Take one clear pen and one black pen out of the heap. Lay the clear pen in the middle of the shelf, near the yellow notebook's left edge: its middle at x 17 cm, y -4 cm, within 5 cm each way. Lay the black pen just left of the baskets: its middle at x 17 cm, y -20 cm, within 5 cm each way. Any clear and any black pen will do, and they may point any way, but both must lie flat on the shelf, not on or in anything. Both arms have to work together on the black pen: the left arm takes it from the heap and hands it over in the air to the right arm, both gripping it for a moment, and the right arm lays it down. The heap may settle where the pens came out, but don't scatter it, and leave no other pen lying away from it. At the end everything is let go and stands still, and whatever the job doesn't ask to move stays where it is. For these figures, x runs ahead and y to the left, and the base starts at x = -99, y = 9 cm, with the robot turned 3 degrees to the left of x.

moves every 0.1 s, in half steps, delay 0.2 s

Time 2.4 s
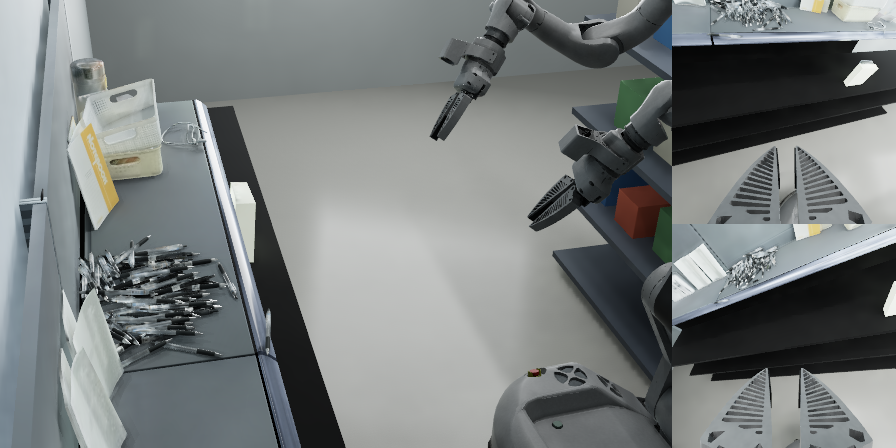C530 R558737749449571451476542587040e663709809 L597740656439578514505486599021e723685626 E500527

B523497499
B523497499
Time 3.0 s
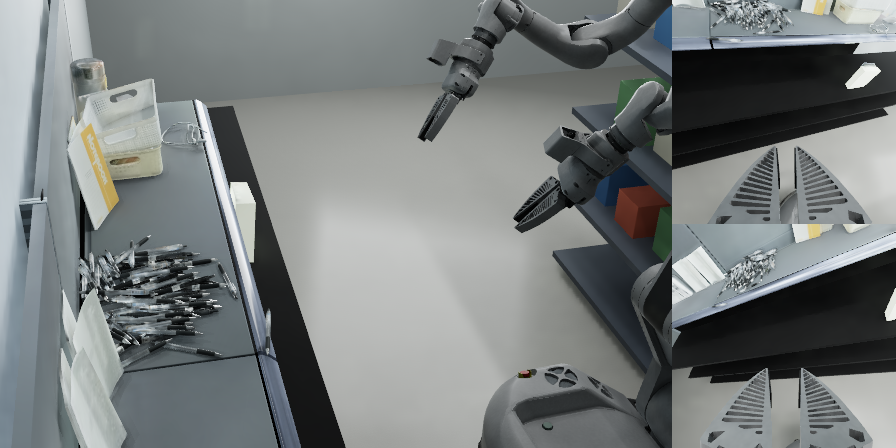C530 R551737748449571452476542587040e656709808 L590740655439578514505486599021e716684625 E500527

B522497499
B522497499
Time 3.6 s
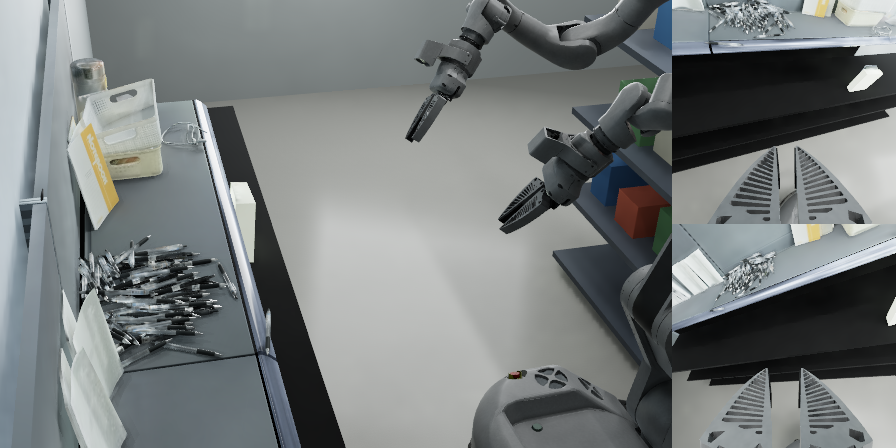C530 R544737747449571452476542587040e649709806 L582740654439578514506486599021e708684623 E500527

B523497499
B523497499
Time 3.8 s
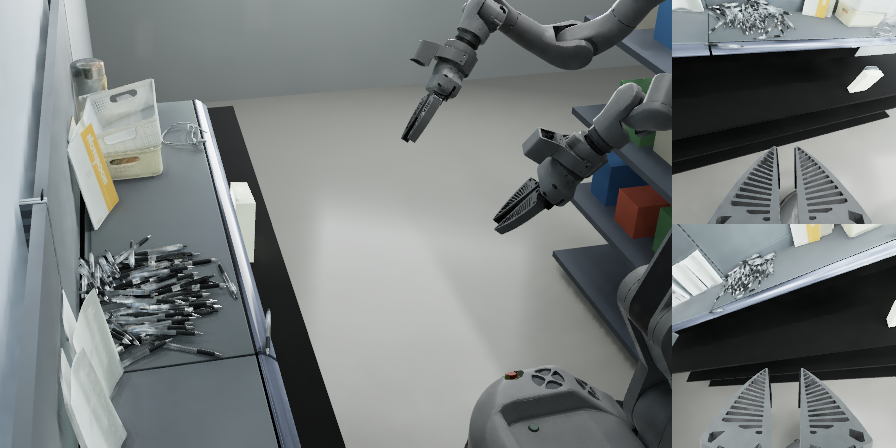C530 R542737746449571452476542587040e647709806 L580740654439578514506486599021e706684623 E500527

B523497499
B523497499
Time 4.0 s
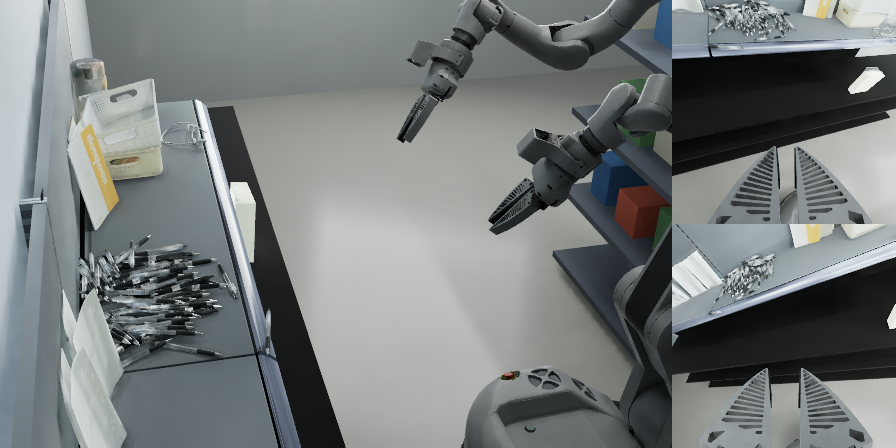C530 R539737746449571452476542587040e644709805 L577740653439578514506486599021e703684622 E500527

B523497499
B523497499
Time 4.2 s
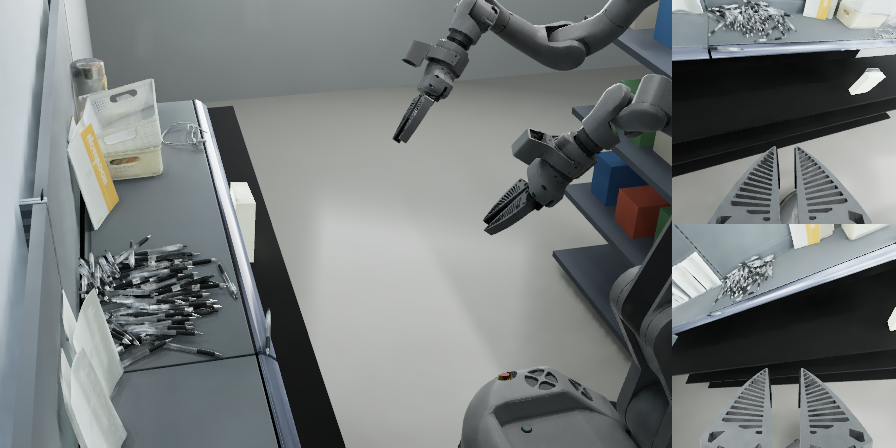C530 R536737746449571452476542588040e641709805 L574740653439578514506486599021e700684622 E500527

B523497499
B523497498
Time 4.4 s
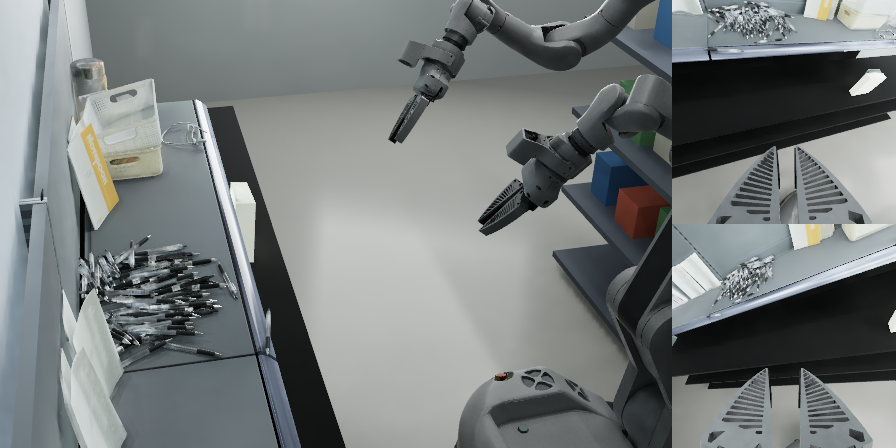C530 R534737745449571452476542588040e639709805 L572740652439578514506486599021e698684621 E500527

B523497498
B523497499
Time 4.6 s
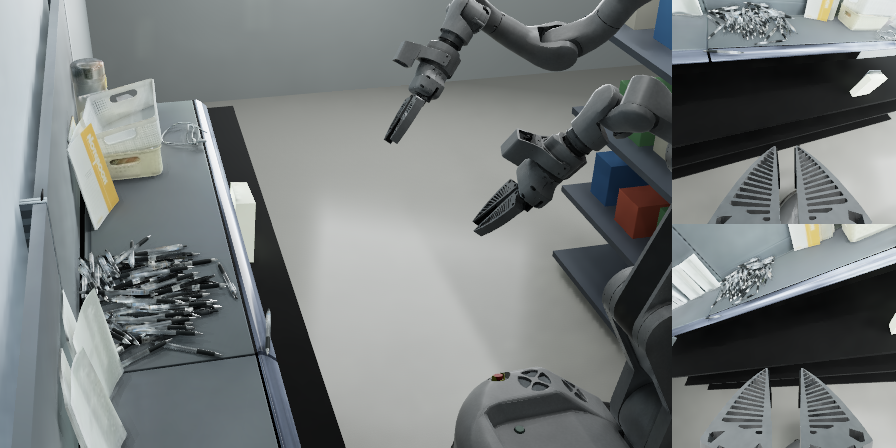C530 R532737745449571452476542588040e637709804 L570740652439578515506486599021e696684621 E500527

B523497499
B523497499
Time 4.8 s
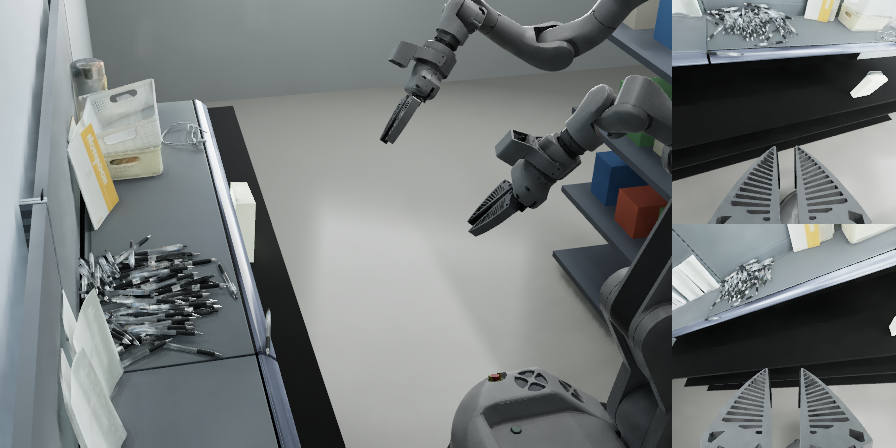C530 R529737745449571452476542588040e634709804 L566740652439578515506486599021e692684620 E500527

B523497499
B522497499
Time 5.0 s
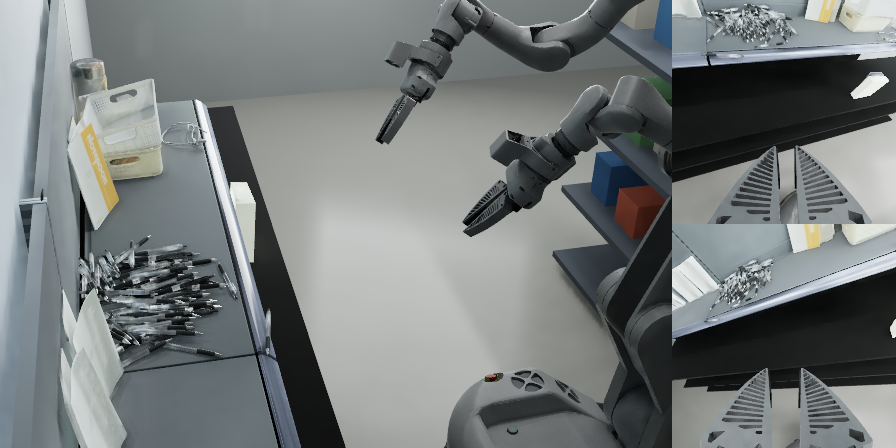C530 R526737744449571452476542588040e632709803 L564740651439578515506486599021e690684620 E500527

B522497499
B522497499
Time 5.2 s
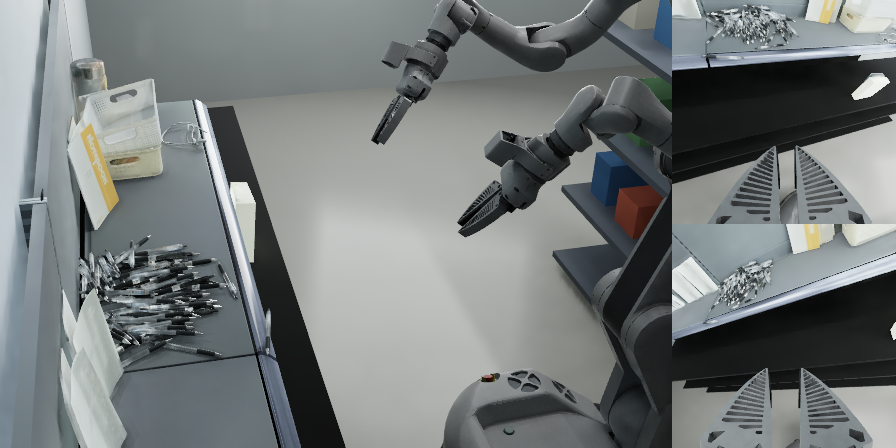C530 R524737744449571452476542588040e629709803 L561740651439578515506486599021e687684620 E500527

B523497499
B523497498
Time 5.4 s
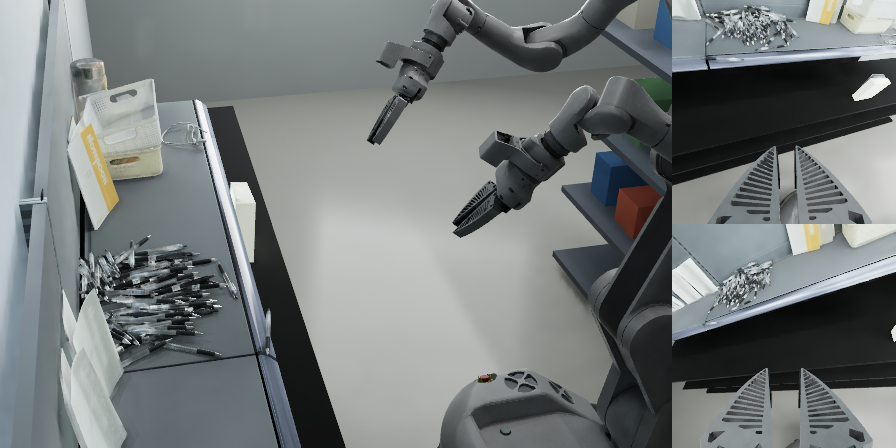C530 R521737744449571452477542588040e627709802 L559740651439578515506486599021e685684619 E500527

B523497498
B523497499
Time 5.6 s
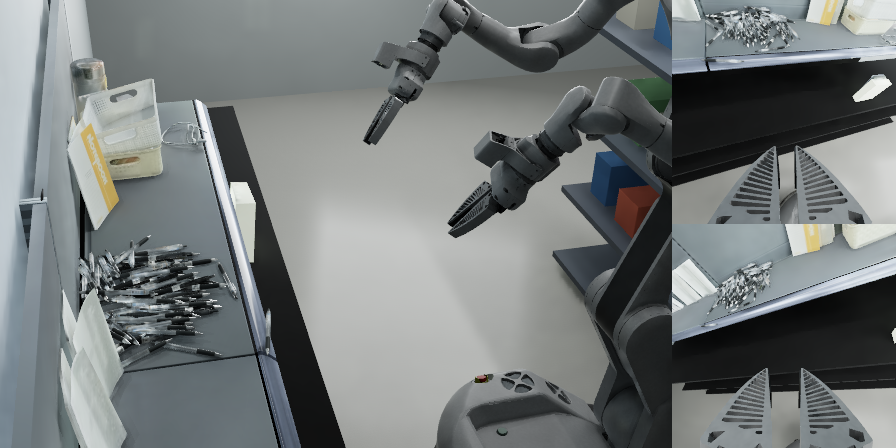C530 R519737743449571452477542588040e625709802 L556740650439578515506486599021e682684619 E500527

B523497499
B523497499
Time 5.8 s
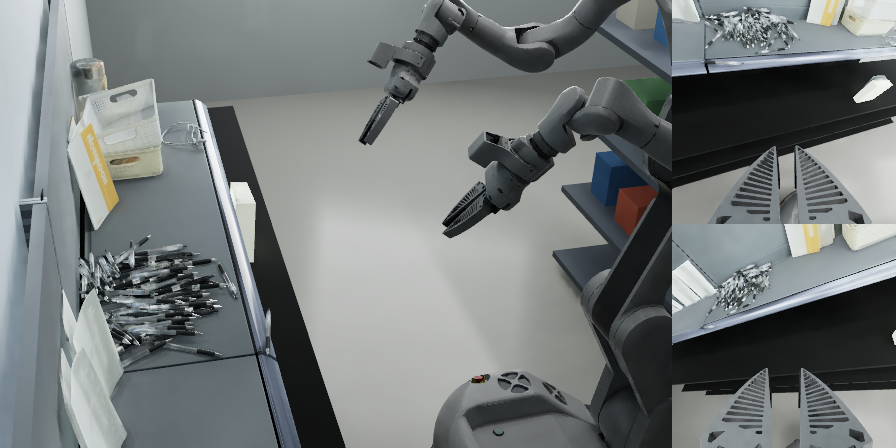C530 R516737743449571452477542588040e622709802 L554740650439578515506486599021e680684618 E500527

B523497499
B523497499
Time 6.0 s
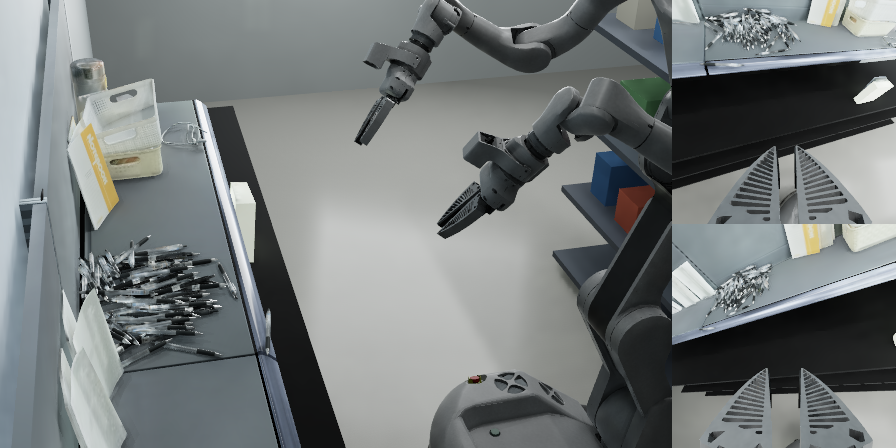C530 R514737743449571452477542588040e620709801 L551740650439578515507486599021e677684618 E500527

B523497499
B523497499
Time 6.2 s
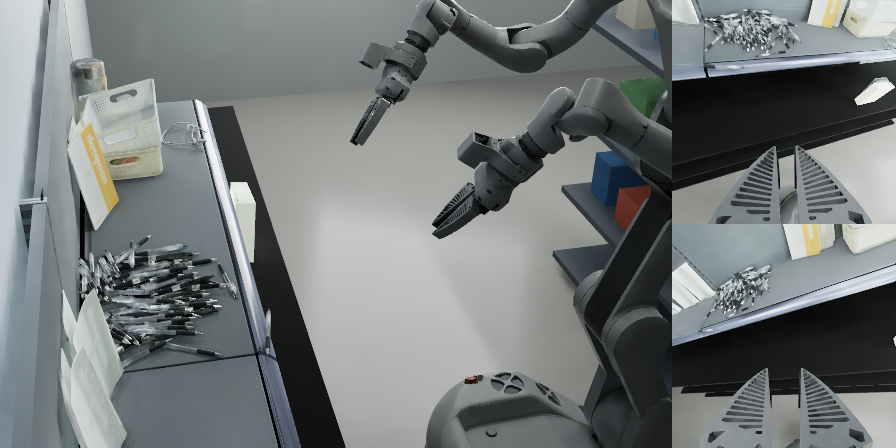C530 R511737742449571452477542588040e617709801 L549740649439578515507486599021e674684617 E500527

B523497499
B523497498
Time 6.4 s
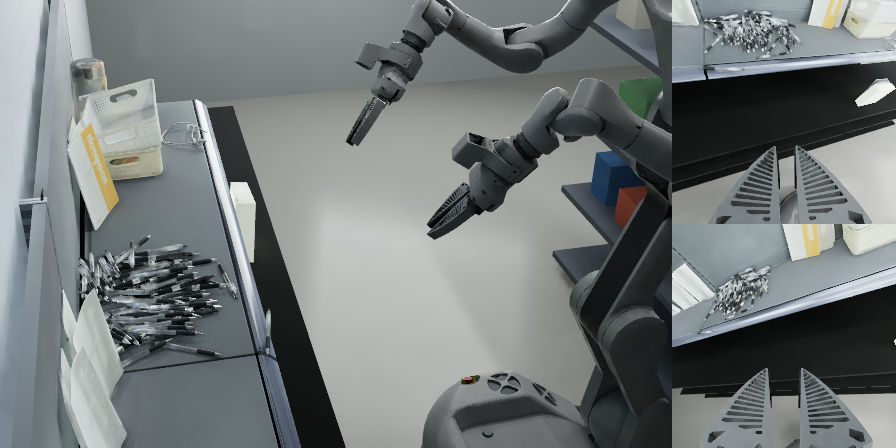C530 R509737742448571452477542588040e615709800 L546740649439578515507486599021e672684617 E500527

B523497498
B523497499
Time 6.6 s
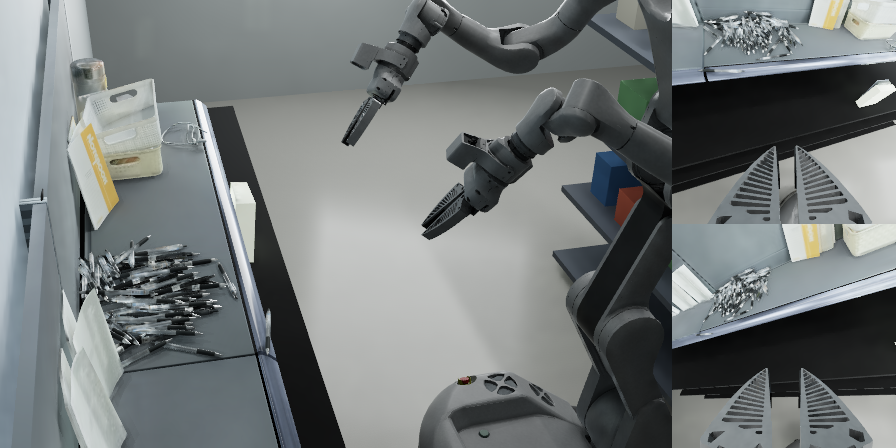C530 R506737742448571452477542588040e612709800 L544740649439578515507486599021e669684616 E500527

B523497499
B523497499
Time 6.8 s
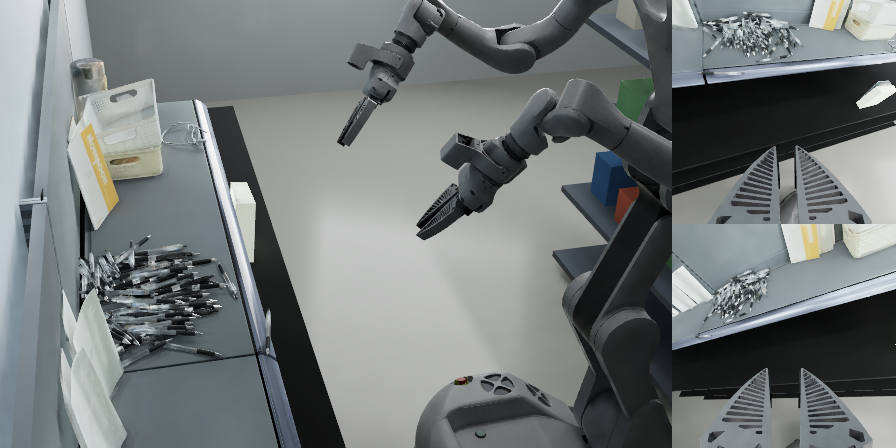C530 R504737741448571452477542588040e610709800 L541740648439578515507486599021e667684616 E500527

B522497499
B522497499
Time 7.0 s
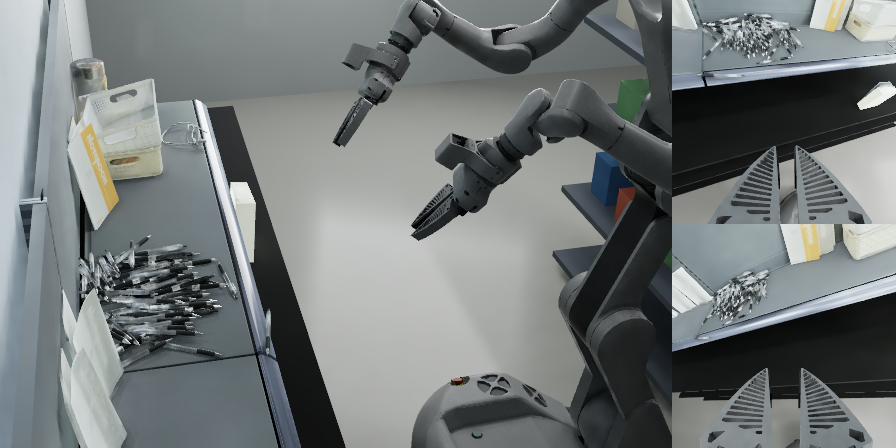C530 R502737741448571452477542588040e608709799 L538740648439578515507486599021e664684615 E500527

B522497499
B523497499
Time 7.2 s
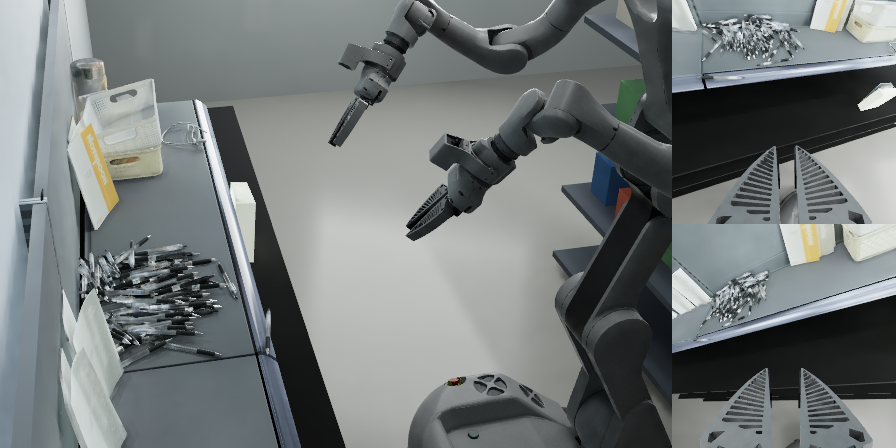C530 R499737741448571452477542588040e605709799 L536740648439578515507486599021e662684615 E500527

B523497498
B523497499
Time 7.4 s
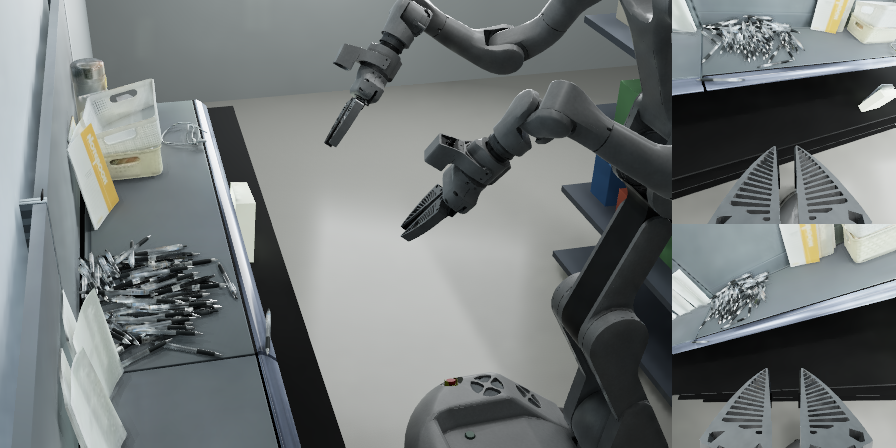C530 R497737740448571452477542588040e603709798 L534740647439578515507486599021e659684615 E500527

B523497499
B523497499
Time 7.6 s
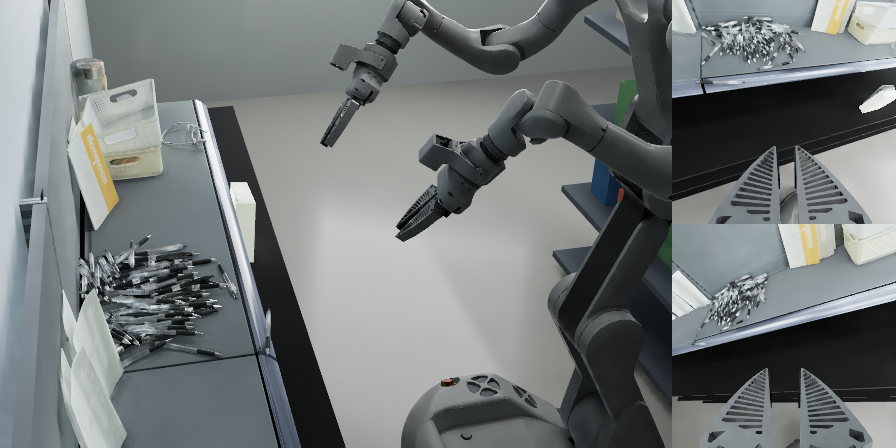C530 R494737740448571453477542588040e600709798 L531740647439578515507486599021e657684614 E500527

B523497499
B523496498
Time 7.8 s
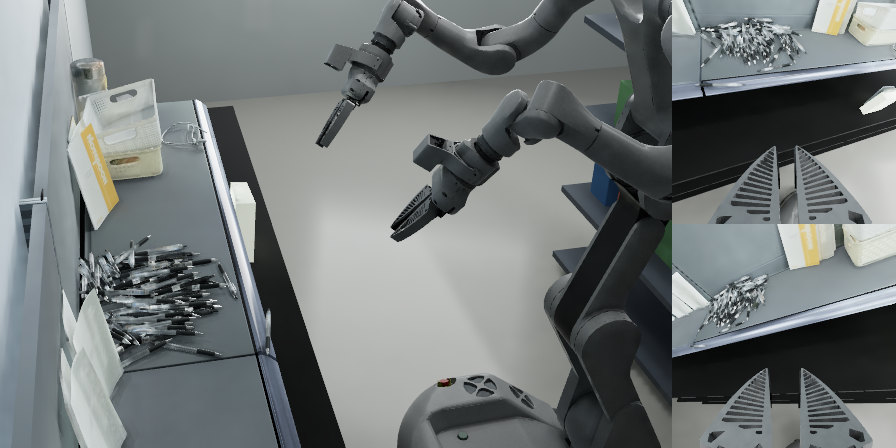C530 R492737740448571453477542588040e598709798 L528740647439578515507486599021e654684614 E500527

B523496498
B523497499
